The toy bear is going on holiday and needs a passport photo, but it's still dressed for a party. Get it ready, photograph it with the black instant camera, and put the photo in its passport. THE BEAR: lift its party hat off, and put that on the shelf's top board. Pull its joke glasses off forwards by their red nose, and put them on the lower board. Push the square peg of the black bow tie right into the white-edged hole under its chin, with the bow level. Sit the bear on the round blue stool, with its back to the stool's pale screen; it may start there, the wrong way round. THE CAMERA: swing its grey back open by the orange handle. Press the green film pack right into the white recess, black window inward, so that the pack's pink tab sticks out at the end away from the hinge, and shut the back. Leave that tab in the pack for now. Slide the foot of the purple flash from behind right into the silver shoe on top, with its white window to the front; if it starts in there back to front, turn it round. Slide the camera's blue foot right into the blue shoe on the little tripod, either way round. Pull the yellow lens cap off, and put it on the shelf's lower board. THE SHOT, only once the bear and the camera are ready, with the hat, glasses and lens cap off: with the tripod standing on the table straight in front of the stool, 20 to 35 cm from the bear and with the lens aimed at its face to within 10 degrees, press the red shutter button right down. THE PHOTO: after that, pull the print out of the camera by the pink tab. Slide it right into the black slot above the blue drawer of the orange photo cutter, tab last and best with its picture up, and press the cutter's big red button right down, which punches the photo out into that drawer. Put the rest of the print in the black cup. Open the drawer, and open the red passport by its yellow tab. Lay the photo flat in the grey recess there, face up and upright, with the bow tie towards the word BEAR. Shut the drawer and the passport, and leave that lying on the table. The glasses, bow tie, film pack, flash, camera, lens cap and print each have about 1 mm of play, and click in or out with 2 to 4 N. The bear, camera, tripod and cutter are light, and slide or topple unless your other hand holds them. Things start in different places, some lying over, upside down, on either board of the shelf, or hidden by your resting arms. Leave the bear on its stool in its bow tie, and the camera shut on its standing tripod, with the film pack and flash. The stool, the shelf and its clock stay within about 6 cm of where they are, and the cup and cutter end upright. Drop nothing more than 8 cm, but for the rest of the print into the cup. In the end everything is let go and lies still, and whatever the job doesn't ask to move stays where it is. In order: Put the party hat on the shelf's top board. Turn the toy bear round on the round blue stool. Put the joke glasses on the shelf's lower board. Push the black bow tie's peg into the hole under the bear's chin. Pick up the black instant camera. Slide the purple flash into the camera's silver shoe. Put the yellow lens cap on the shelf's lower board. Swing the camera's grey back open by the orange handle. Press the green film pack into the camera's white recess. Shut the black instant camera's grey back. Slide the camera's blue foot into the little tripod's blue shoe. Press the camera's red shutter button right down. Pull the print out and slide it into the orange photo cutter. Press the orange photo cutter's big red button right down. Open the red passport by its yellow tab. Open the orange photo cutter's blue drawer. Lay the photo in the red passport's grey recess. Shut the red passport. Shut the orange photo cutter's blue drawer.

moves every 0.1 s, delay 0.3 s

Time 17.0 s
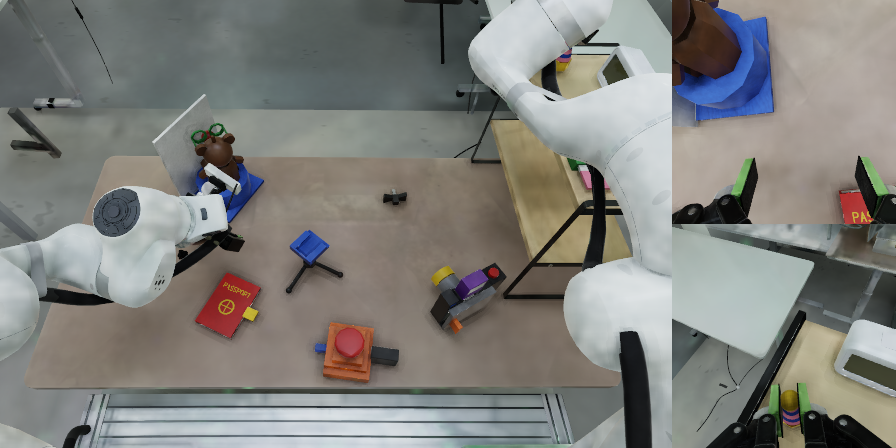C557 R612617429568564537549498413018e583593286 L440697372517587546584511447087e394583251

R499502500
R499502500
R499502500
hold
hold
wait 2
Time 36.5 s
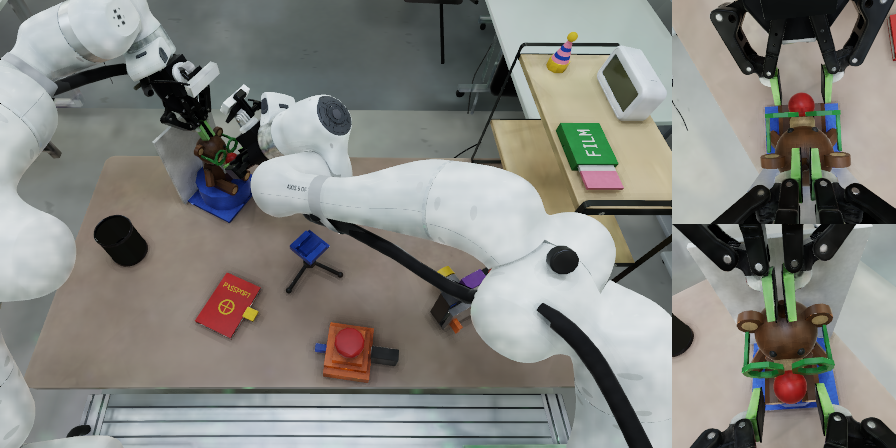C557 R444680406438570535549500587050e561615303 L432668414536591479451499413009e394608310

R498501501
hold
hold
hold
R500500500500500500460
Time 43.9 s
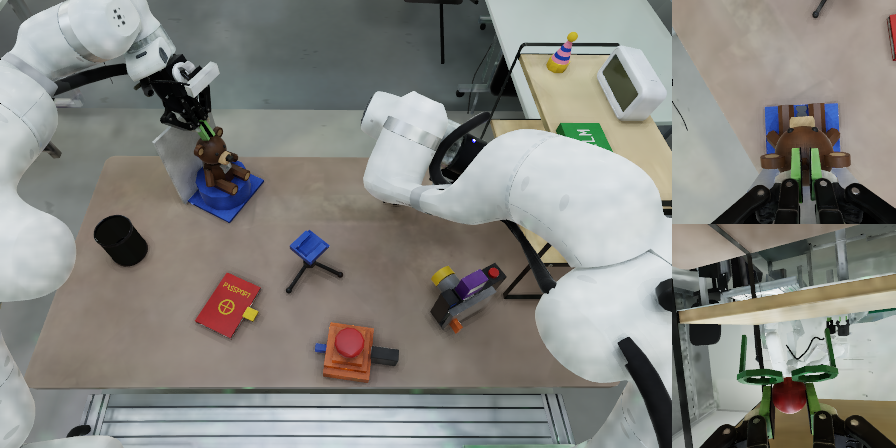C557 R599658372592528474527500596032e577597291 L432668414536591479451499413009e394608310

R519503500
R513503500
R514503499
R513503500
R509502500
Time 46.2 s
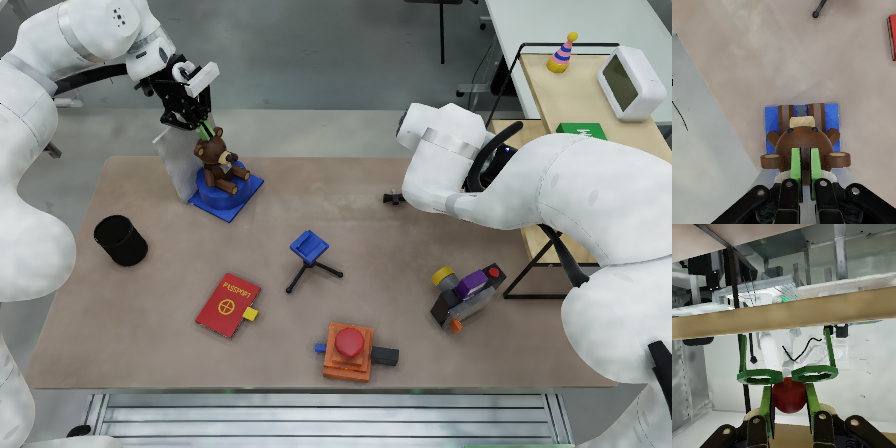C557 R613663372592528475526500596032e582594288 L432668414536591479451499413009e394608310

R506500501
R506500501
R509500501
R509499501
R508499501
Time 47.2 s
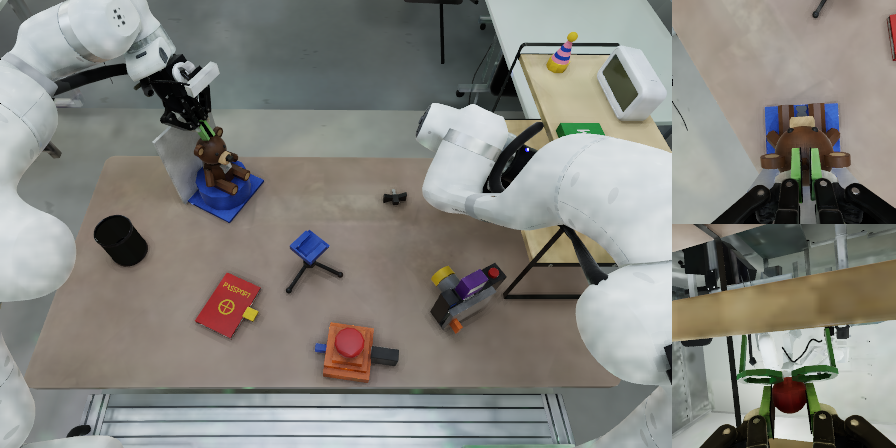C557 R622663372592529474527501596032e585593287 L432668414536591479451499413009e394608310

hold
hold
hold
hold
R500500501500500500540
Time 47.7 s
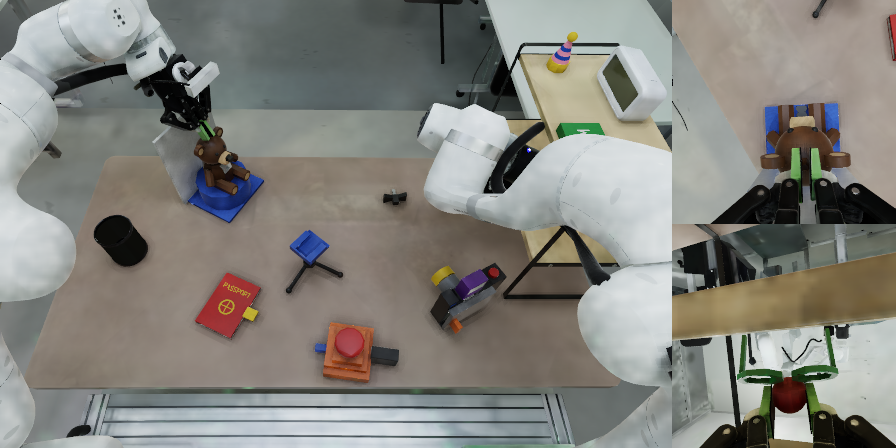C557 R622663372592528475526500596032e585593287 L432668414536591479451499413009e394608310

R500500501500500500540
R500500500500500500540
R499500500499500500540
R499500500500501500531
R500500500500501500522
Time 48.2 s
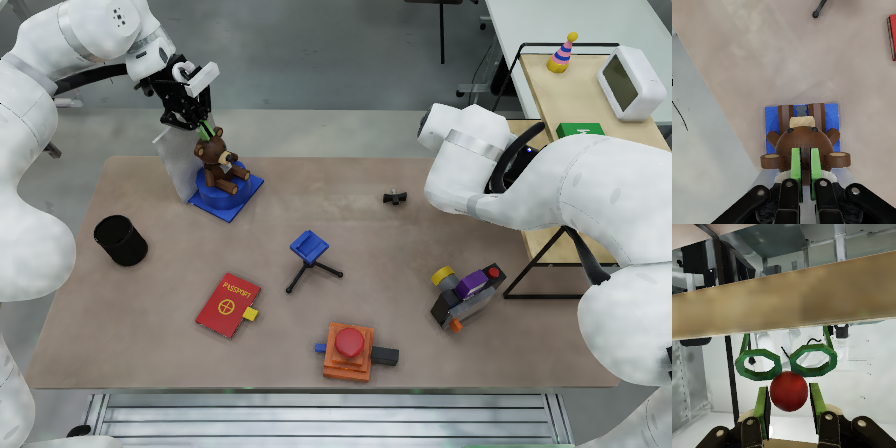C557 R623663372593528475526500597049e585593287 L432668414536591479451499413009e394608310

R500501500500500500513
R499501499500500500505
hold
hold
hold
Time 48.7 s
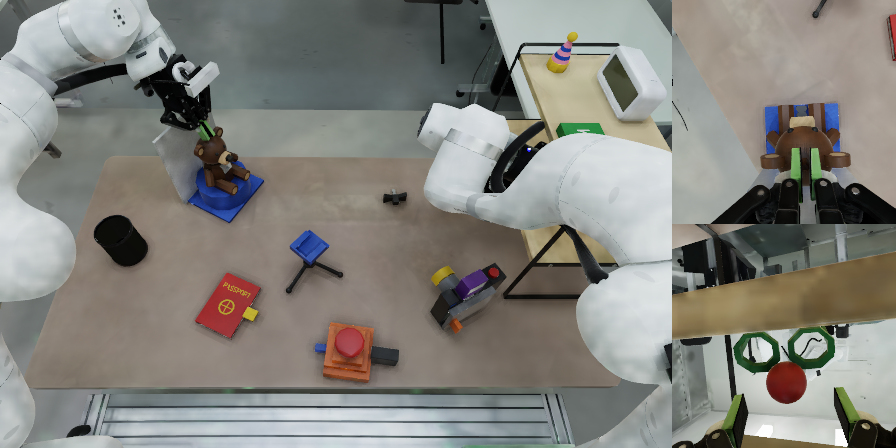C557 R622663372593528475526501596079e585593287 L432668414536591479451499413009e394608310

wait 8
R487495504
R473490507
R476492506
R478494506
R478493507499500501500
R478492506
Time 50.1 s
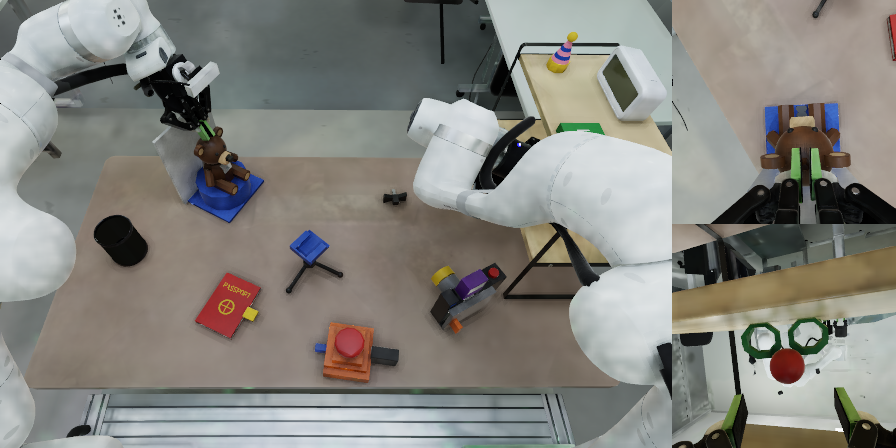C557 R614660374593528475526500597080e583594288 L432668414536591479451499413009e394608310

R476496501499500506500
R477502499498500510500
R468501497499499516500
R465502492498498518500
R469504491498498519500
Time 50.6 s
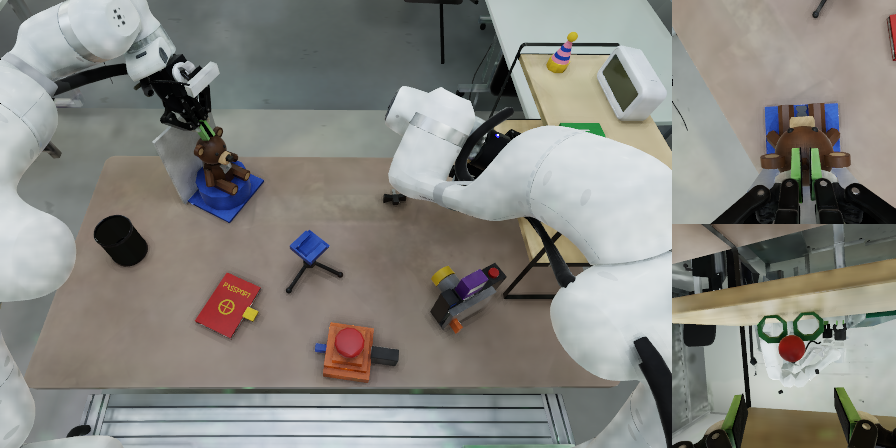C557 R604658375590536475526504597080e580595289 L432668414536591479451499413009e394608310

R471505492498498518500
R469506493498499518500
R468506493498498519500
R470505493498498519500
R471505493499499518500
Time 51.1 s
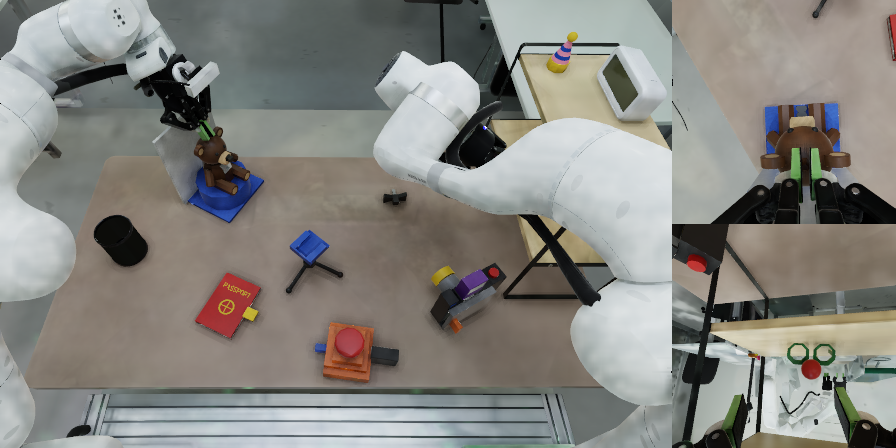C557 R586660371574563476520514597080e582592284 L432668414536591479451499413009e394608310

R472507494499500518500
R472508496500500519500
R475507496501500518500
R476507496501501518500
R476509498502502518500
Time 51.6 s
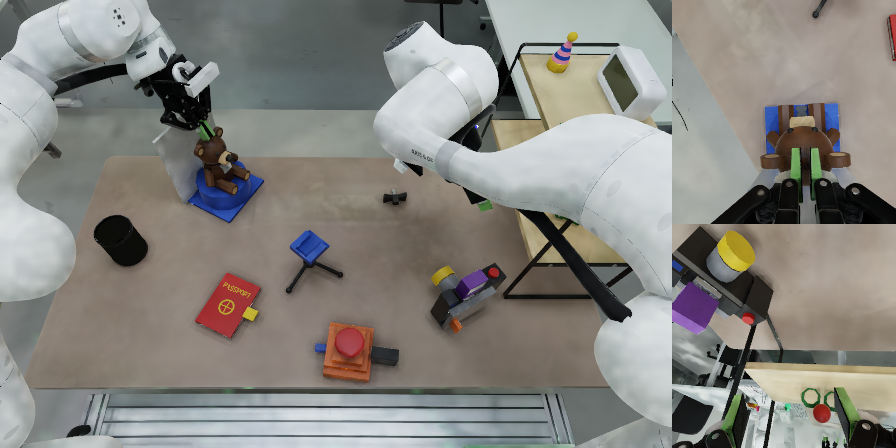C557 R570662368549584476513521597080e585589279 L432668414536591479451499413009e394608310

R478510500503502518500
R481511501503503518500
R481510500503503518500
R483511504504504518500
R484512504505505517500
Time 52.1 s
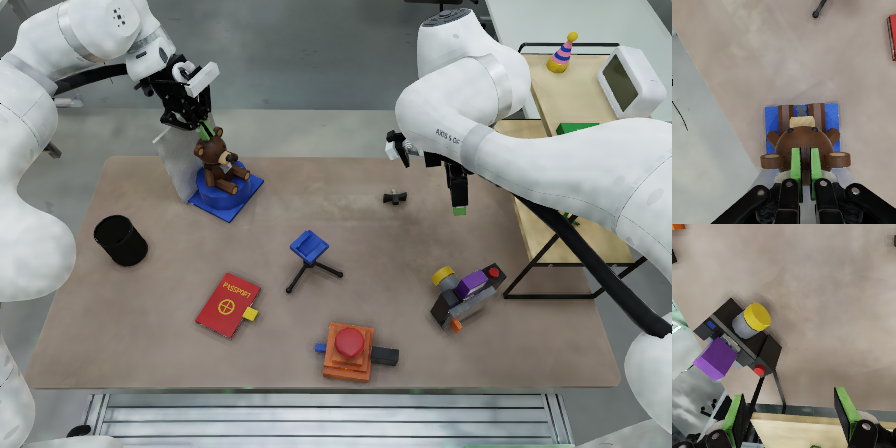C557 R557666368519596479510520598080e589587273 L432668414536591479451499413009e394608310

R485512503505506517500
R485512503505506516500
R485512504506507516500
R484512504506508515500
R484512504507509514500
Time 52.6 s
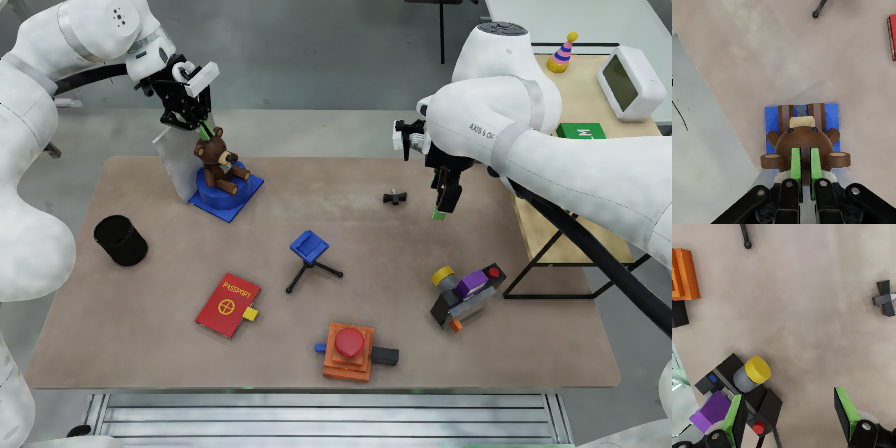C557 R549671370486598487514515598080e593585267 L432668414536591479451499413009e394608310

R484512504507510513500
R483512505507511512500
R483512504507511512500
R483511505507512511500
R483512504507513510500
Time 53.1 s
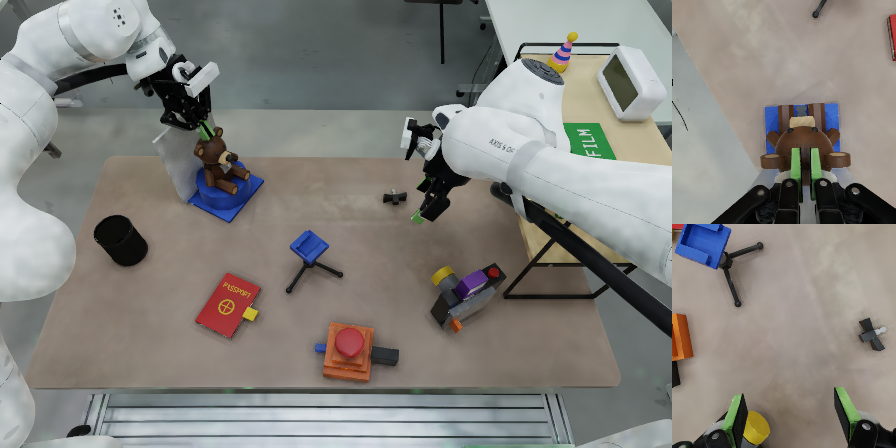C557 R540677372462592503529509595080e595583261 L432668414536591479451499413009e394608310

R484512505507514508500
R484512505507515508500
R487513507506516507500
R490514509506516506500
R493515512505516504500
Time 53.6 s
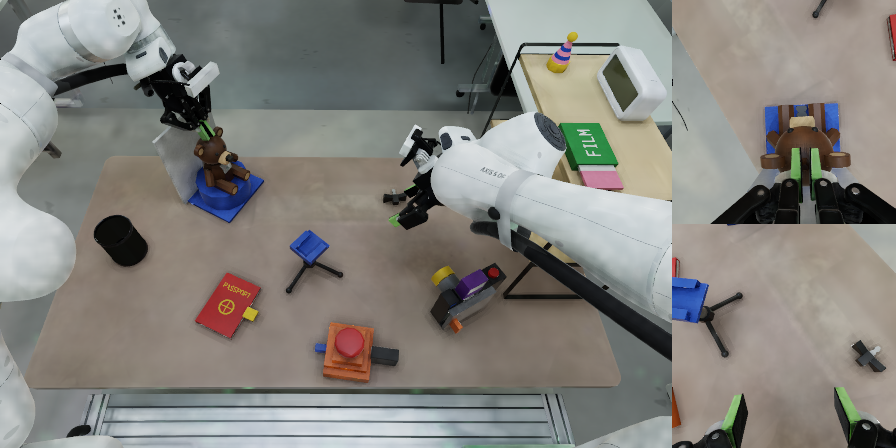C557 R532683375450583525552505586080e595583259 L432668414536591479451499413009e394608310

R495516514505516503500
R499516515504516502500
R501516517504517502500
R504517520503517501500
R506518521502518500500
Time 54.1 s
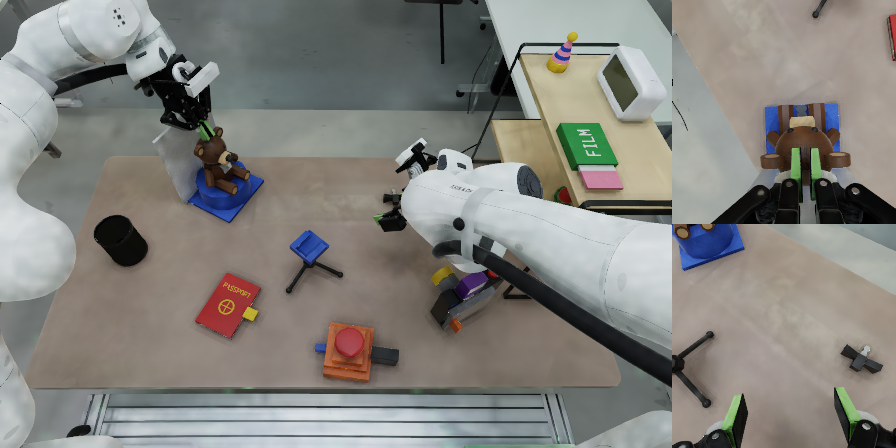C557 R529690381455576547575503566080e590585264 L432668414536591479451499413009e394608310

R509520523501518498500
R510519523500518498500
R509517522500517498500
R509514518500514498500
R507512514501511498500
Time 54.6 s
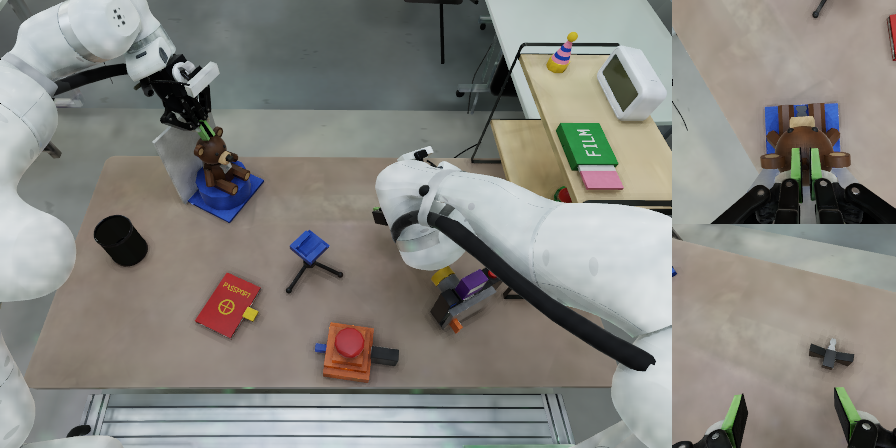C557 R533700391473575560592502538080e580589276 L432668414536591479451499413009e394608310

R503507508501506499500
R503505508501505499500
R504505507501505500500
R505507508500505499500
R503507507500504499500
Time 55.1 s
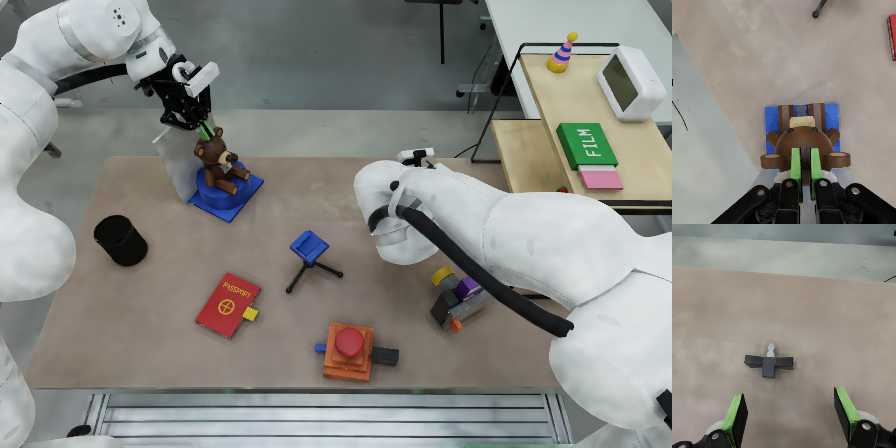C557 R536705397486576564598501521080e573595284 L432668414536591479451499413009e394608310

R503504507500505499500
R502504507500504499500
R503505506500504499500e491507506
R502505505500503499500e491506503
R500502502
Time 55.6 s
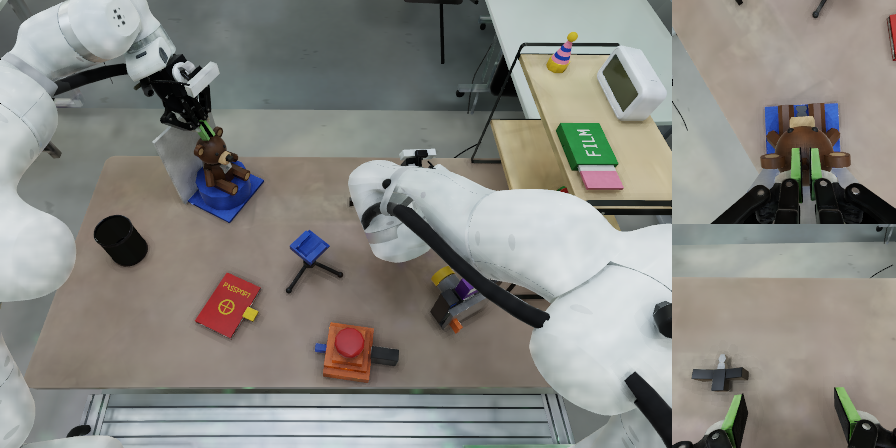C557 R539707400492576565599500512080e570597287 L432668414536591479451499413009e394608310

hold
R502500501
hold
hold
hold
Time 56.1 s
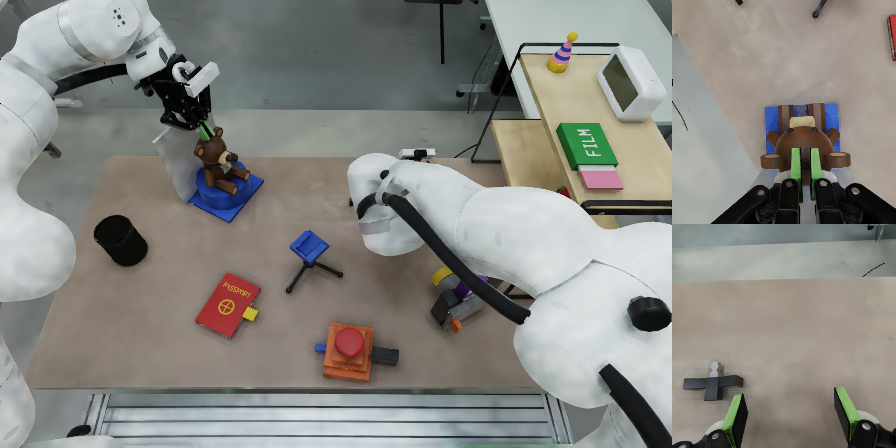C557 R539708401495576565600499509080e568599288 L432668414536591479451499413009e394608310

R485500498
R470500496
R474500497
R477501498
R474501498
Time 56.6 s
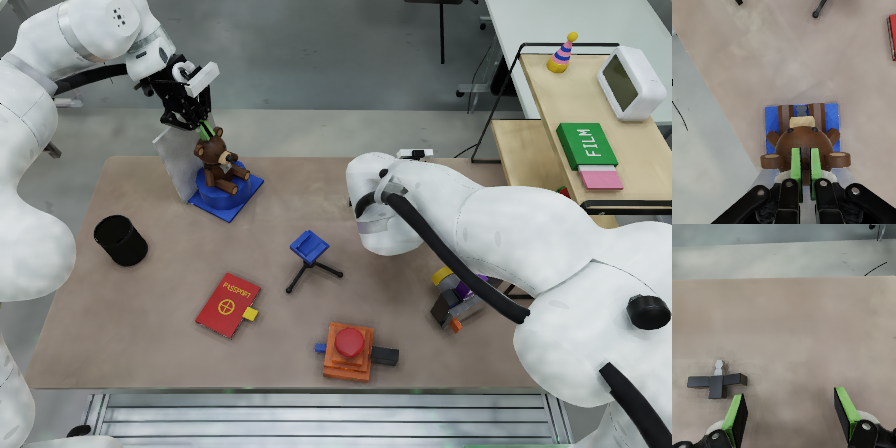C557 R533708400494576565600499510080e567600289 L432668414536591479451499413009e394608310

R475499498
R479503501
R482506503499501499500
R484503504
R492507507e487511503
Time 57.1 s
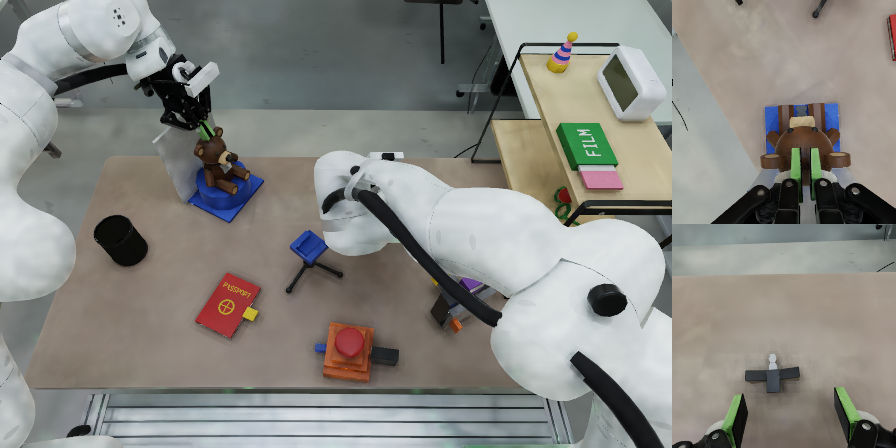C557 R521709399495576565600499510080e562605292 L432668414536591479451499413009e394608310

R500510510e489508500
R499511511
R499508507
R499505506
R499503507
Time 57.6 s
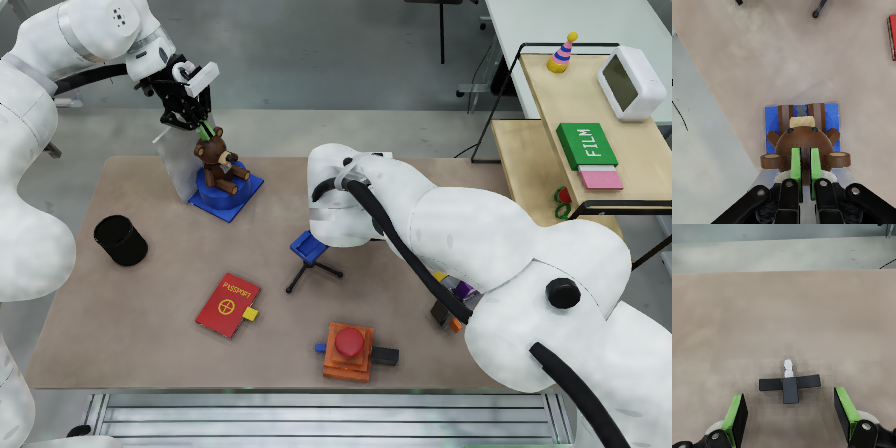C557 R517713402496577564600498509080e558610295 L432668414536591479451499413009e394608310

R499505507
R500507507
R499506506
R499503506e493505498
R499501504e494503497
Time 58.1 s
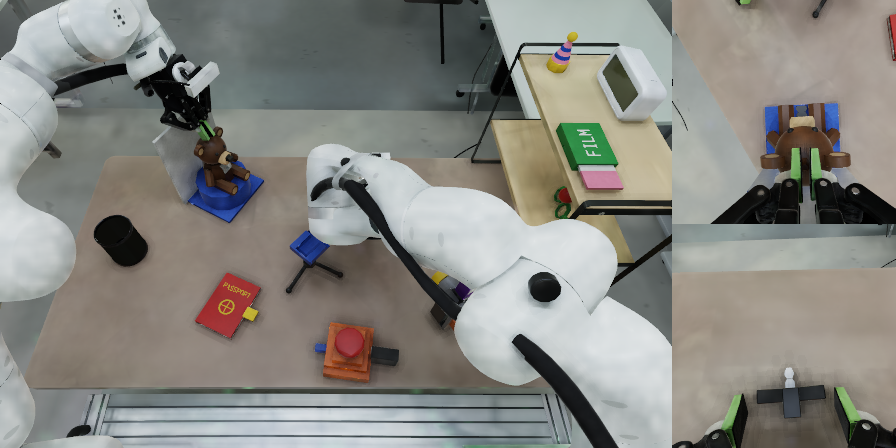C557 R517716404496577564600498509080e556613297 L432668414536591479451499413009e394608310

R499500502
hold
hold
hold
hold
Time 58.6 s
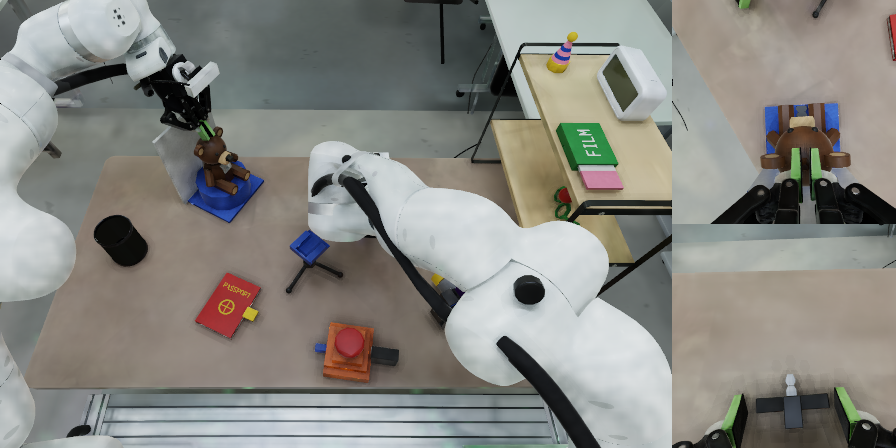C557 R517717406496577564600498509080e555614297 L432668414536591479451499413009e394608310

R500500501500500500460
R500500500500500500460
R500500500500500500460
R499500500500500500460
R499500500500500500460
R500500500500500500460
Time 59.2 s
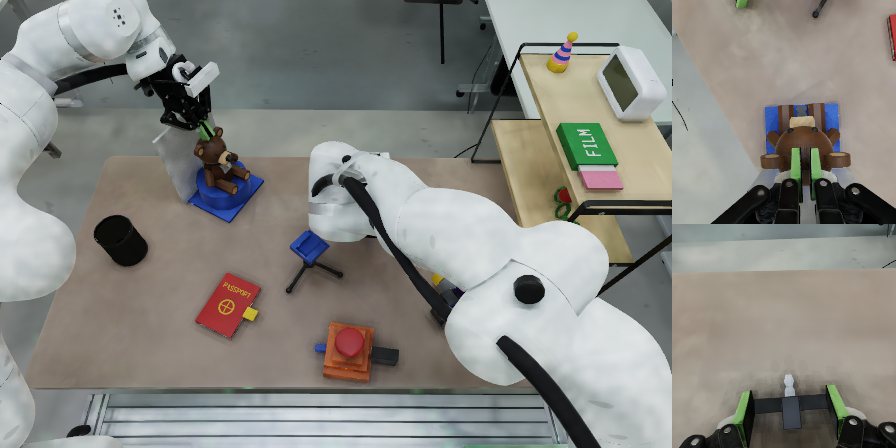C557 R517717406496576564600498509059e555614297 L432668414536591479451499413009e394608310

R500500500500500500460
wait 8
R500484500
R500468500
R499461513503496502490
R498469526506493504490
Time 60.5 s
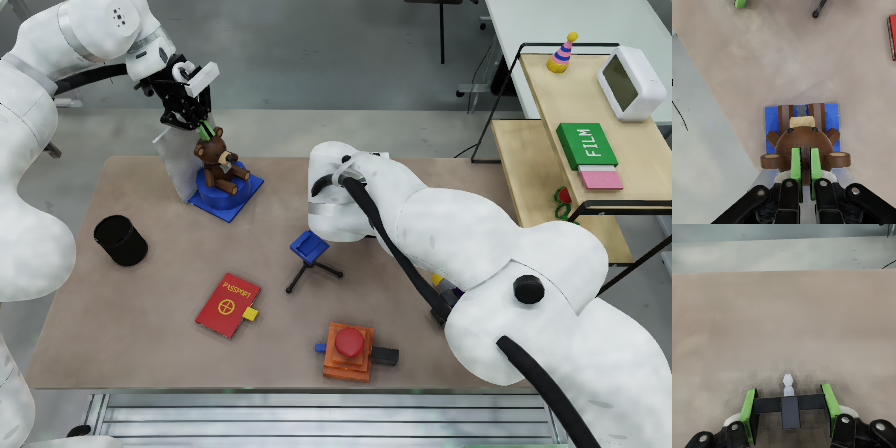C557 R517716406496576564600498509059e556613297 L432668414536591479451499413009e394608310

R498487533507491505490
R496492533507491504490
R495490533507491505490
R498493521505494503490
R493492519505493503490
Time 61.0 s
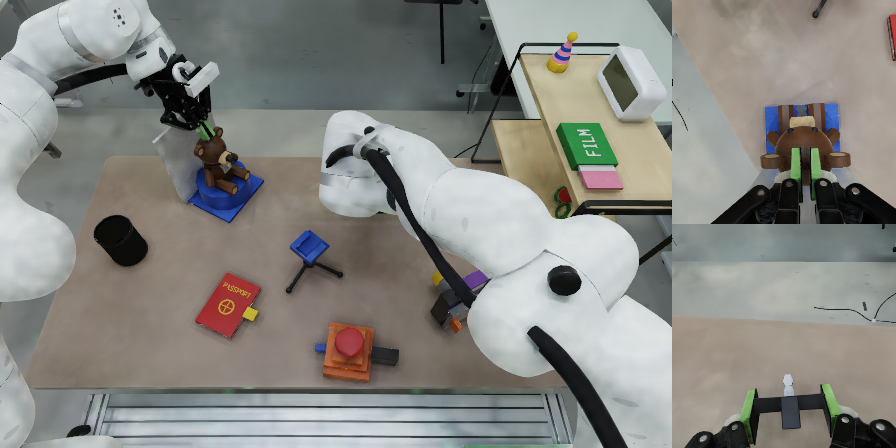C557 R516702418484569570598502520059e561610298 L432668414536591479451499413009e394608310

R485489522506490503490
R486488525506490504490
R485490521504489504490
R474488515504486504490
R476487511503489503490
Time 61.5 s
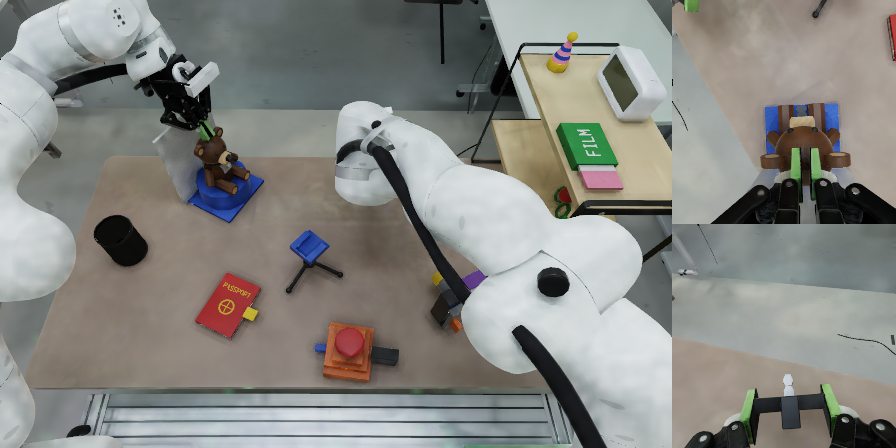C557 R512697431469560573593505535059e561611299 L432668414536591479451499413009e394608310

R477491506502490502490
R468492500501488501490
R469490500501488501490
R473493497500490500490
R470495492499490499490
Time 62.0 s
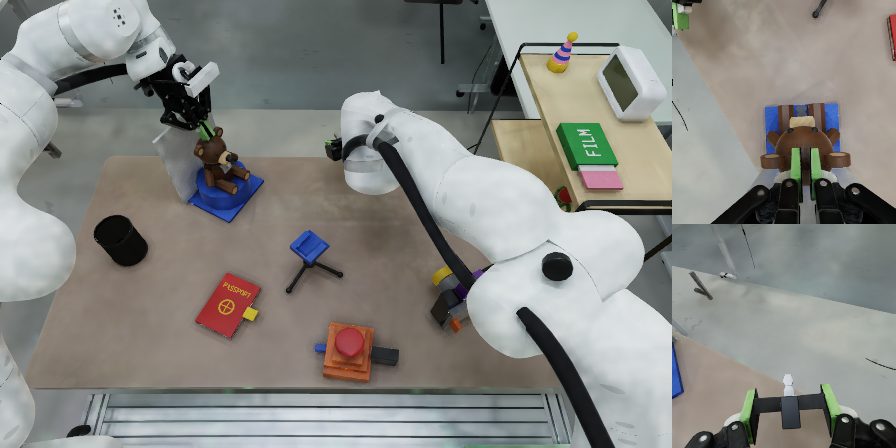C557 R498692435450555567583507556059e563612302 L432668414536591479451499413009e394608310

R466494490499490499490
R467495487499491498490
R470498486499491497490
R470498485498492496490
R478497490499495498490
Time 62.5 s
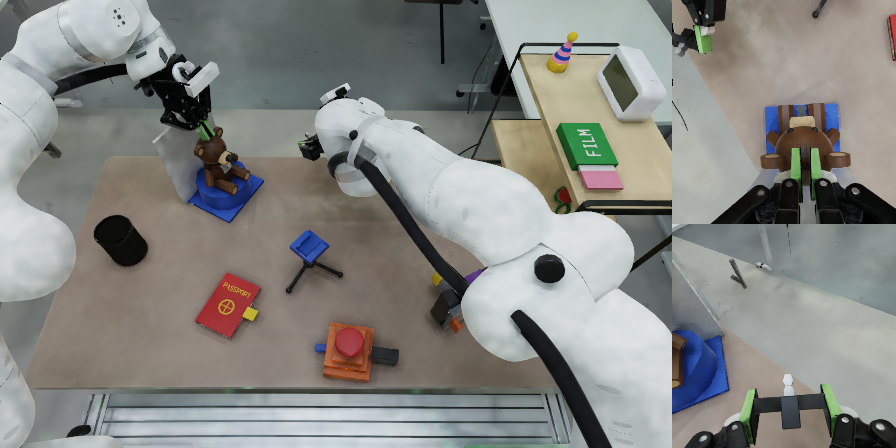C557 R482690431440557556571507570059e561614301 L432668414536591479451499413009e394608310

R480499489499495497490
R478501486498494496490
R469500480497493495490
R479499488499496496490
R483501489499496496490
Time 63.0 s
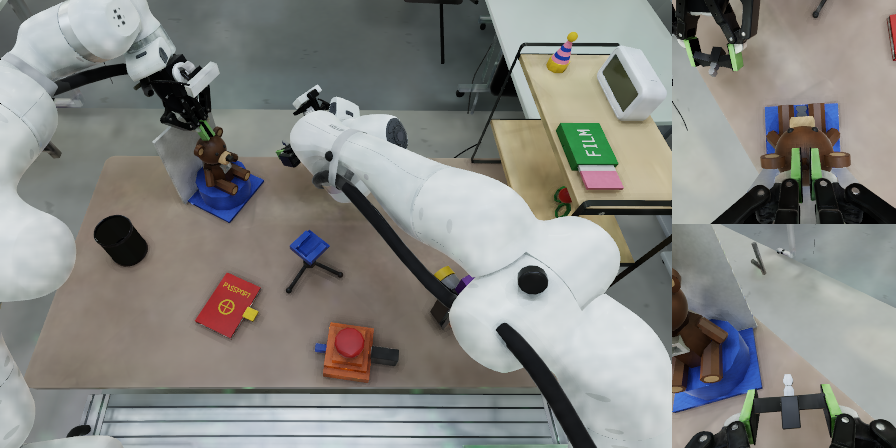C557 R469690423437562546562505578059e557615299 L432668414536591479451499413009e394608310

R481502485498495494490
R471501478498494493490
R479501485499497495490
R487502491499498496490
R491501493498497496490
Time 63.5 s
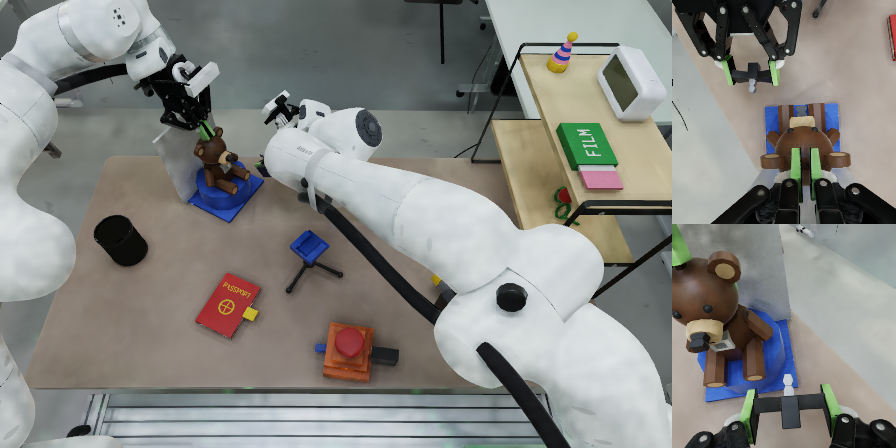C557 R456690414439569538555502584059e552616296 L432668414536591479451499413009e394608310

R486499489498497497490e497502499
R488500491499498497490
R493501495
R493500496500499498490
R493499495
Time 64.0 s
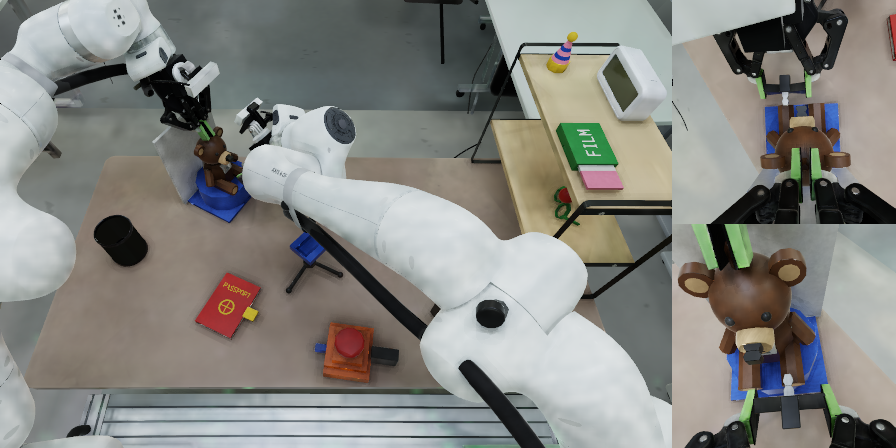C557 R450692409442574534551501586059e548618294 L432668414536591479451499413009e394608310

R495499496499499498490
R495499496
R495499497500499498490
R496500498
R498500499
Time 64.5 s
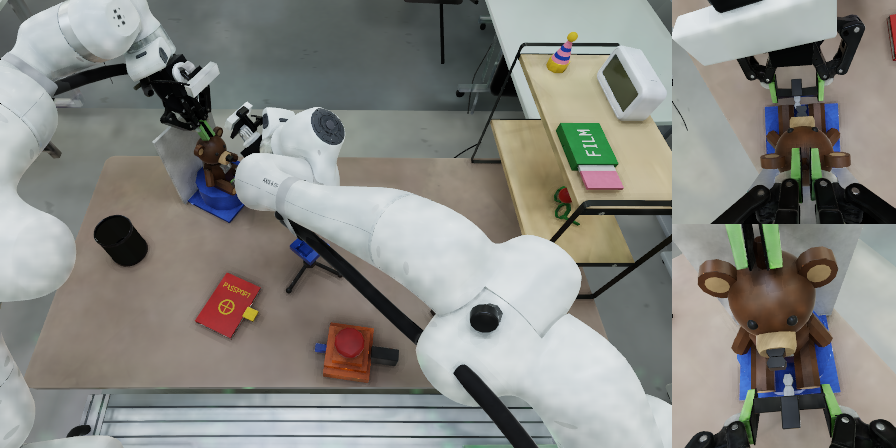C557 R446692406443576532550500587059e547619293 L432668414536591479451499413009e394608310

hold
R501498501
R500498500
R500498500
hold
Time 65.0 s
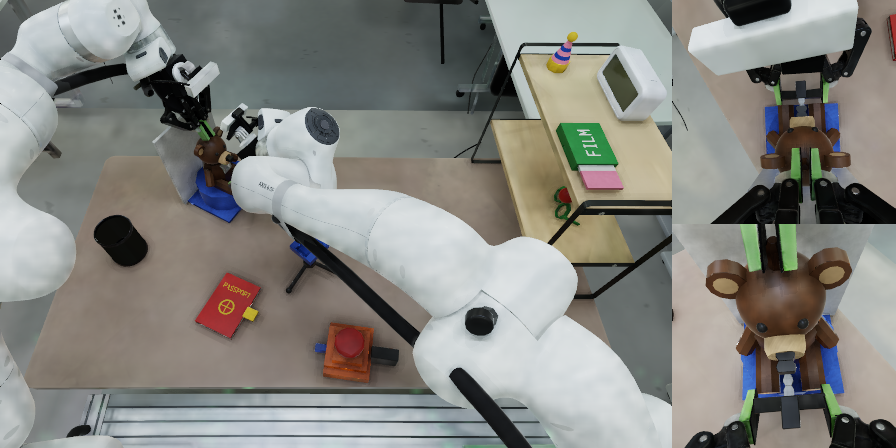C557 R445692406444576533550499587059e546619293 L432668414536591479451499413009e394608310

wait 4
R495501503498500499490
R491502506496500498490
R490502508497500498490
R492502507
R495500504
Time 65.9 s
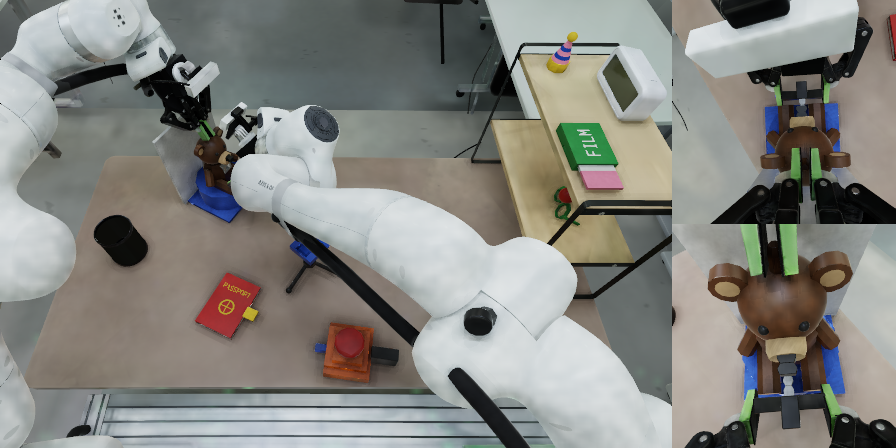C557 R444692406445578530549501587059e545620293 L432668414536591479451499413009e394608310

R494499503
R494500505
R491500506
R492500505 L503500498
R491500505 L505500497
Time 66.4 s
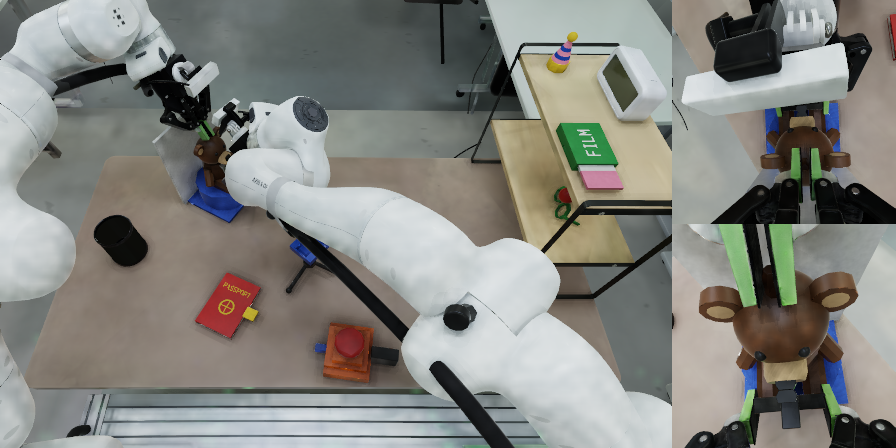C557 R441692408446579529549502587059e543625296 L431668414536591480451500413009e393608310

R490500506 L506500496
R489500506 L507500496
R491501505 L509500495
R494501504 L511501494
R494501503 L511501493
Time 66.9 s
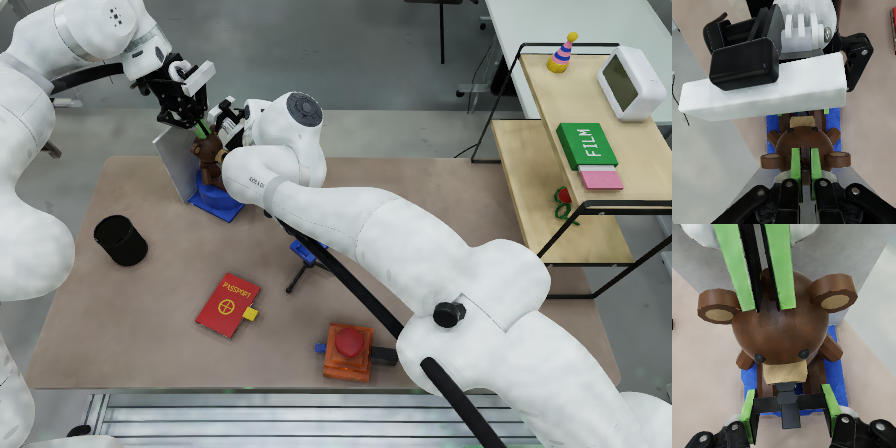C557 R439692410446579528549502587059e543628297 L429668415535592481452500412010e393608310

R494501503 L511501493
R494501503 L511501493
R494501503 L511501493
R494501503 L511501493
R494501503 L511501493
R494501503 L511501493
R494501503 L511501493
R494501503 L511501493
R494501503 L511501493
R494501503 L511501493
R497501502 L511501493
R500501500 L511501493
R502501499 L511501493
R503501498 L511501494
L508502495
L507501496
